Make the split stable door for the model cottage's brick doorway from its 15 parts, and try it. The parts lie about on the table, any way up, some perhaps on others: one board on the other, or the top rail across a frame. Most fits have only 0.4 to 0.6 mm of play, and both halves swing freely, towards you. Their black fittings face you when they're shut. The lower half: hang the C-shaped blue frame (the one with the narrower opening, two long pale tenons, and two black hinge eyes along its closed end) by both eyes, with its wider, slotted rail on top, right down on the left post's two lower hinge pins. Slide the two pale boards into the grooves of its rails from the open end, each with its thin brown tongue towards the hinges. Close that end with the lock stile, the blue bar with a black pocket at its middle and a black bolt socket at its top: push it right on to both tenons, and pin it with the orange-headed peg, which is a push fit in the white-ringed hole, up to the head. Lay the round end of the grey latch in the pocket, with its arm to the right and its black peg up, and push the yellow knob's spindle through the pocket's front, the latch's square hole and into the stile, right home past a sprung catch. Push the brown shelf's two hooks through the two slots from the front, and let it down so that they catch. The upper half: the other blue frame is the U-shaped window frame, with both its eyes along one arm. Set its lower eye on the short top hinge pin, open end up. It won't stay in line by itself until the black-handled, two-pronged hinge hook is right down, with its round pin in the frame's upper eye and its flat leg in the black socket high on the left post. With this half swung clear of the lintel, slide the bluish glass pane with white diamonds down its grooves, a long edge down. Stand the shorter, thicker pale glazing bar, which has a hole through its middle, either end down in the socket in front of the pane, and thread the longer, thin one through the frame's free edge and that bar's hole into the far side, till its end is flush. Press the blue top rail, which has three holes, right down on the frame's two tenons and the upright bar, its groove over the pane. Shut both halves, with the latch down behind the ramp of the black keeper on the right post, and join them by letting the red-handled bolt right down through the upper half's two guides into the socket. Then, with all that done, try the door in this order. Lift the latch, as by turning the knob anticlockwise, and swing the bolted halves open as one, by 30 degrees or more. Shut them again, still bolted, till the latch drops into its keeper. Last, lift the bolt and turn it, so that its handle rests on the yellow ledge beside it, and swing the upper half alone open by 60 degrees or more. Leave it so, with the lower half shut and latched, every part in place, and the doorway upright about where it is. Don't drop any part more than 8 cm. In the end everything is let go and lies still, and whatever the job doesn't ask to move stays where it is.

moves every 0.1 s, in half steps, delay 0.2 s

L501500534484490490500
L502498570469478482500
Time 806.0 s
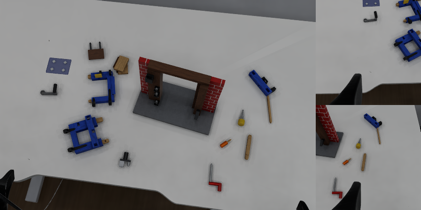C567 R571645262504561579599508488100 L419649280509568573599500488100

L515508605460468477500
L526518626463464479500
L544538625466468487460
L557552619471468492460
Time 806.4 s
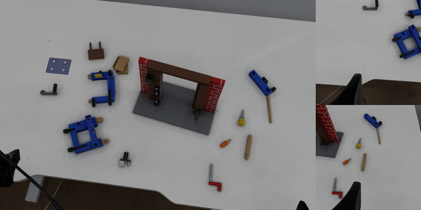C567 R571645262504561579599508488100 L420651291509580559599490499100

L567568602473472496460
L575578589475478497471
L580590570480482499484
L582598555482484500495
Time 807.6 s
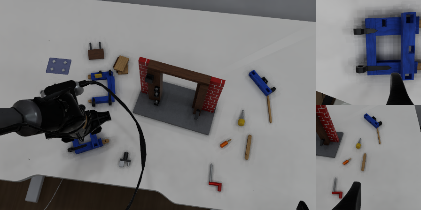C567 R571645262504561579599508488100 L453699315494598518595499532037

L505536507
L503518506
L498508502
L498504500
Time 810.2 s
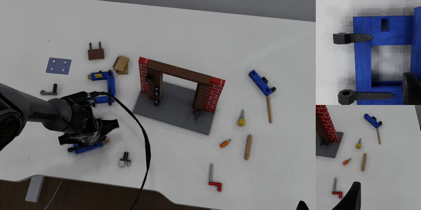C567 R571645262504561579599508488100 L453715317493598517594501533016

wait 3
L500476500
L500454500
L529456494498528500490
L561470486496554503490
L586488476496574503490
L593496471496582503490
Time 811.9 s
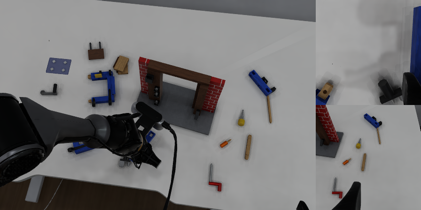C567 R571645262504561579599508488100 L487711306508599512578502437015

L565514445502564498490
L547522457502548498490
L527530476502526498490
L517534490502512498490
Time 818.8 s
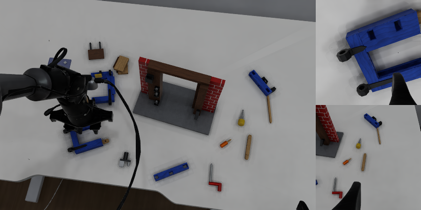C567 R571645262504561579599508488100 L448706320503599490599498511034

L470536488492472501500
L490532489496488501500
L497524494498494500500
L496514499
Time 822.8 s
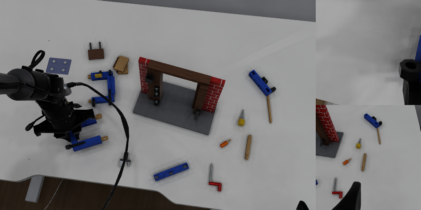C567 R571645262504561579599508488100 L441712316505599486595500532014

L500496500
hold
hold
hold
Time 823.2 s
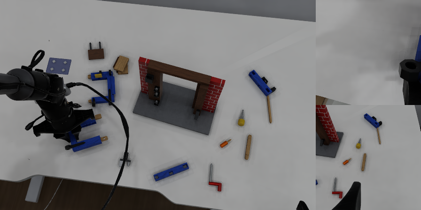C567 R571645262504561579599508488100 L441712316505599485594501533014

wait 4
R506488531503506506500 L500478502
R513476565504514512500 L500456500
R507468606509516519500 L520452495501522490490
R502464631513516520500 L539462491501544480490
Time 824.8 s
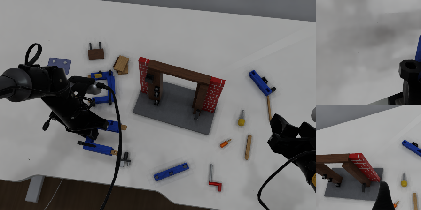C567 R553645303485556582591540489039 L459700314526595485588470463014

R367550531491472534500 L558482496532566465490
R366552521489472534500 L558482496534566467490
R366556507485474536500 L552482497534562469490
R368558496483476537500 L550482495534558471490
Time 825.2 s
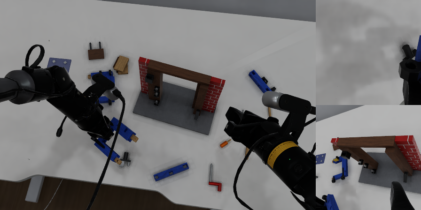C567 R535654309466557574585552499031 L468697314538592487564464432014

R372560481477478538500 L530490498524536481490
R377562469475476536500 L514496498513518490490
R385560455472476534500 L504502497
R392556446472476532500 L500504498
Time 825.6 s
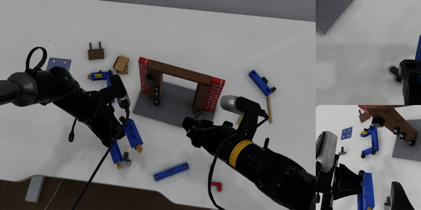C567 R515666307446558561573568501031 L475694314547588489536470412014

R411546454475480526500 L499504496
R424538464480484519500 L500504498
R440528488489490512500 L500504498
R447524507497494508500
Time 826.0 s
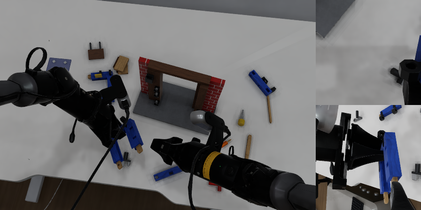C567 R498678298430557543562579495031 L476694314548587489535470411014

R465512513501496506500
R479502511
R489494508
R493494505
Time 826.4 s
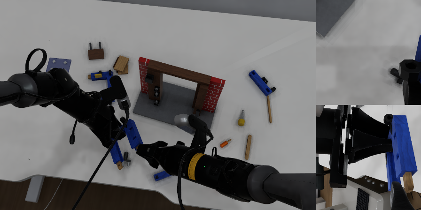C567 R492682298428557539560580494031 L476694314548587490535471411014

R493494505
R493494505
R495496505
hold
hold
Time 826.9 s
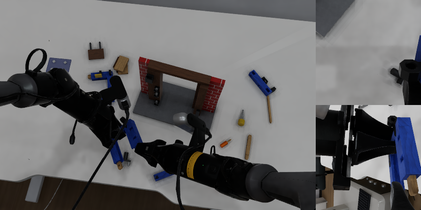C567 R492681299427556540559580495031 L476694314548587490535471411014

hold
hold
R493508511502502500500
R485516520502504502500
R477520523
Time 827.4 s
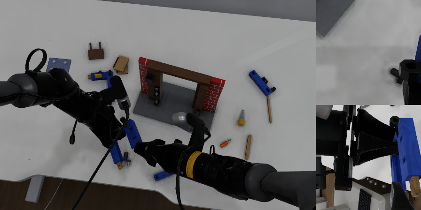C567 R491681299427556540559581496031 L476694314548587490535471411014

R473520522
R474518516
R477516511
R487510506
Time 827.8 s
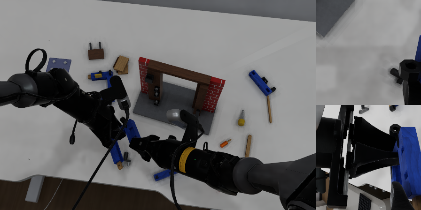C567 R487685303427555541559581496031 L476694314548587490535471411014

R492504503
R496500501500502500476
R498500498500502500476
R500500498498502500489
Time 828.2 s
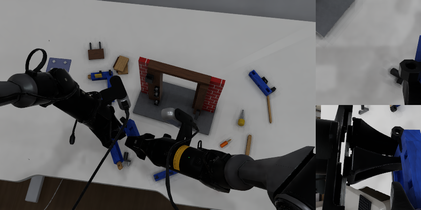C567 R486686304427555542559581496019 L476694314548587490535471411014

R500500498498502500492
R500500498498500500492
R500500498498500500492
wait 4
L500500500500500500514
L500500500500500500512
L500500500500500500508
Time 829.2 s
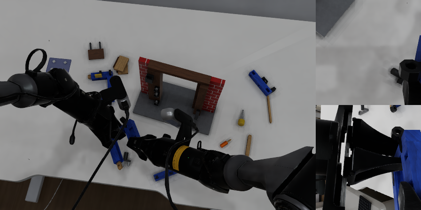C567 R486686304428555542559581495016 L476695314548587490535471411016

hold
hold
hold
L490482501
L480466505
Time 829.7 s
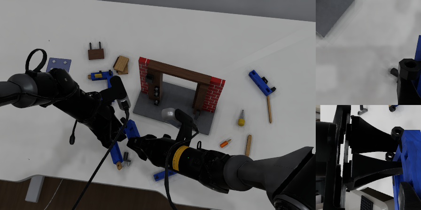C567 R486687304428555542558581493016 L476695314548587490535471411024

L473446522506496499500
L467434539512492496500
R513504520522496485490 L463420568521486493500
R528512539543494472490 L460410588529480492500
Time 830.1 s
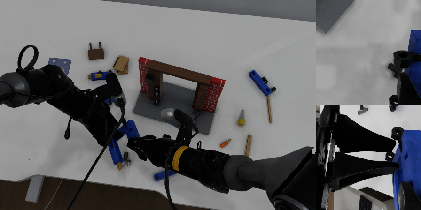C567 R486687304428555542559581495016 L473690315548587491536471411024

R541518551555490458490 L454406593533478491500
R550526556556490452490 L450406590533478491500
R558532555553490444490 L452416575529480494500
R562536554550490441490 L458424562528484496500
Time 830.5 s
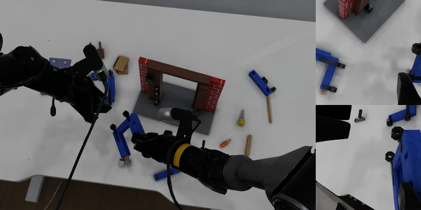C567 R489687310434555551572566521016 L466674329553584512546484413024

R567536549546490437490 L473448538518490498500
R569536545542488436490 L485470522510496501500
R569534543536488438490 L491484511506498501500
R566534541530488441490 L493488509
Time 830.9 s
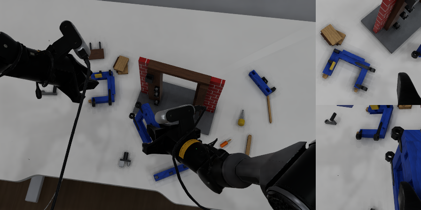C567 R497691316447559561585535540016 L461666336554581524552491415024

R552526543517494461490 L493488509
R537516547507500481490 L493490509
R523510533499504494490 L495490507
R512508516 L497494505
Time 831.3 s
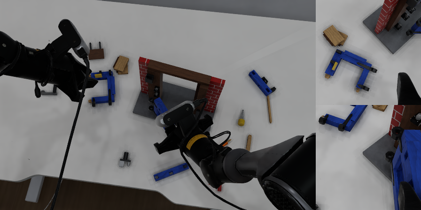C567 R505695322459562567586503550016 L461666336553581525552492415024

R507508505
R506508503
R505506503
R505506503
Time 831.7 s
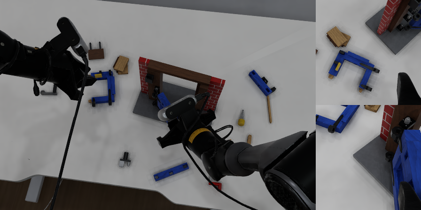C567 R507695325460563567587502549016 L460665337553581526552493415024

R502504502
hold
hold
hold
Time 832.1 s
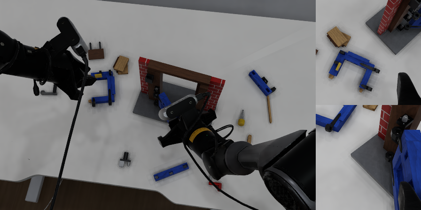C567 R507696325461563567587502549016 L460665337553581526552493415024

hold
R501500506
R501498510502498502490
R504498514
R504498516
R502498512
R499498506
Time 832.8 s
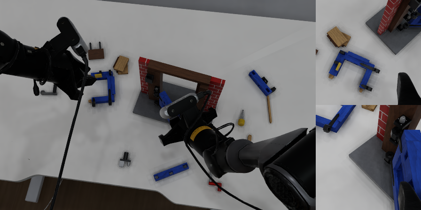C567 R508696327460563567587502549016 L460665337553581526552493415024

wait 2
R498502500
R498504500
R498504500
R498504502
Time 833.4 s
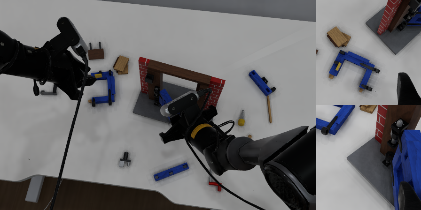C567 R508696328460563567587502550016 L460665337553581526552493415024

hold
hold
R500504500
R500508500
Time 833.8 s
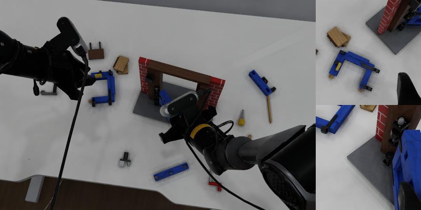C567 R508697328460563567587502550016 L460665337553581526552493415024

R500506500
hold
hold
hold
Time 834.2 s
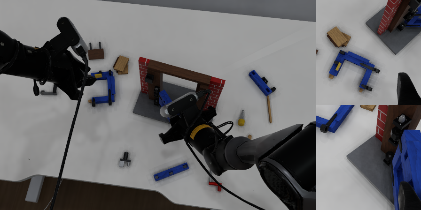C567 R508698328460562567587502550016 L460665337553581526552493415024

R502510500
R504520497498500498490
R504518497
R502510498
R502506498
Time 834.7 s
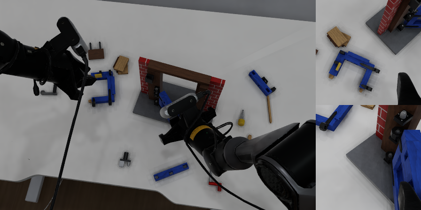C567 R508699328460562567587502550016 L460665337553581526552493415024

R504506497
R504508497
R504506497
R504506497
R502506498
R502506498
R502506498
R502506498
R502506498
R502506498
R502506498500500498514
R502504498500500498512
R502502498500500500508
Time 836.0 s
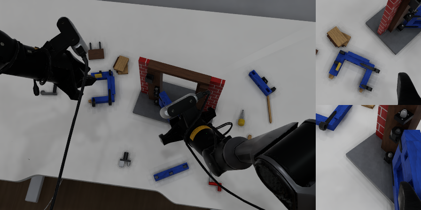C567 R508700328460562567587502550017 L460665337553581526552493415024

R498490502
R497488505
R499488504
R505476493
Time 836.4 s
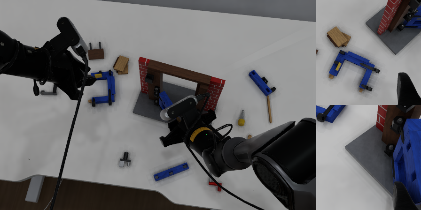C567 R508702327461564566587502550026 L460665337553581526552493415024

R512464482
R517458473
R518460469
R511474476
R506490483
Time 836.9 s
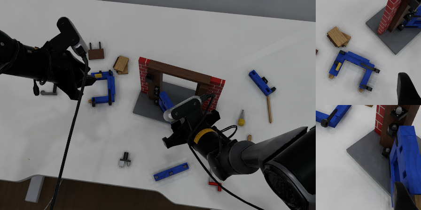C567 R510696325460562567587502550026 L460665337553581526552493415024

R503500490
R501504492
R501504492
R499504490
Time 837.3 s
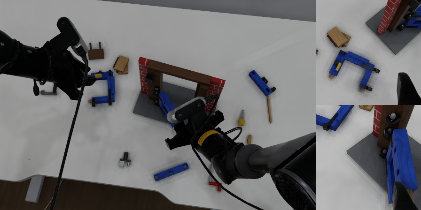C567 R511694324460562568587502549026 L460665337553581526552493415024

R501504492
R499502496
hold
hold
hold
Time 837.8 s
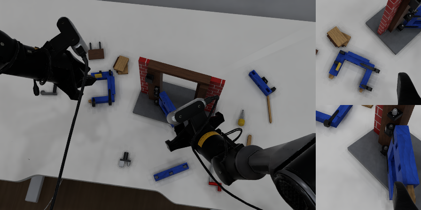C567 R511694323460563567587502550026 L460665337553581526552493415024

R518478496496504501500 L509506521481482497500
R537456491492510501500 L518512542463464495500
R575480475482518500500 L524524557447446495500
R606516465474526500500 L526536555441442498500
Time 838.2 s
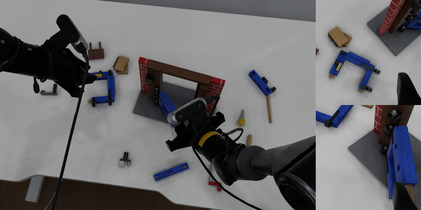C567 R512692322460563567587502549026 L460664339553581526557489418024

R607540459470528500500 L526544553442438502540
R591540457474524502500 L523548551444436504540
R553524472484514502500 L521552550447432507528
R525510488492506501500 L519554548449432509509
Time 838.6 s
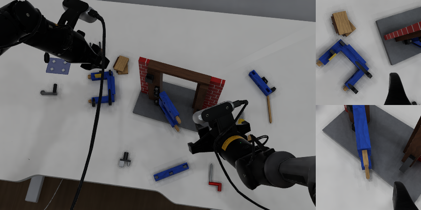C567 R529694316471573562594508535026 L464670351546587516581466453059

R508502499 L517558546453430513500
L514560544458428516500
L512564541462426517500
L512566541464426519500
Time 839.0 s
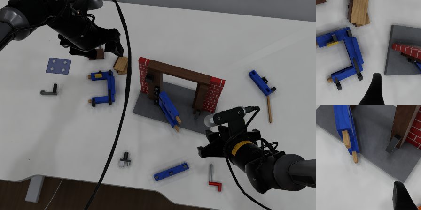C567 R532695314472575560594510532026 L467677359538592509593463493067

L509568537469424521500
L509568535471424520500
L506568531475422522500
L504570530479422523500
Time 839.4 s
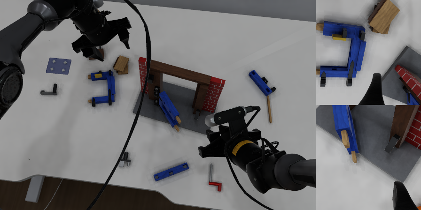C567 R533695314472575560594510532026 L468688366525597504589475538067

L502570526483420525500
L499570524487420524500
L499566520491424523500
L498562516495428523500
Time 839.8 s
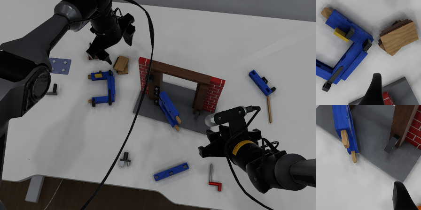C567 R533695314472575560594510532026 L469698371512599502565491576067

L499542508498454516500
L498524500499476510500
L500510498499494504500
L500506498
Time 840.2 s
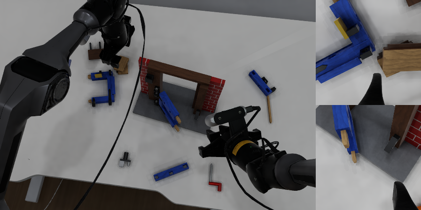C567 R533695314472575560594510532026 L469706373501600502533498594067

L499506496
L499508494
L499508496
L499506496
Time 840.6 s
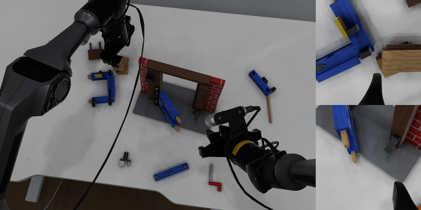C567 R533695314472575560594510532026 L469706373501600502533498594067

L500504498
hold
hold
hold
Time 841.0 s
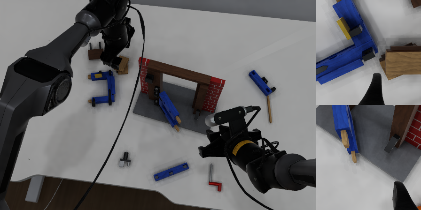C567 R533695314472575560594510532026 L469707373500600501533499594067

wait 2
L502516500
L504532497498502502500
L504542499
L502548502
L501540508
L502534512506498499500
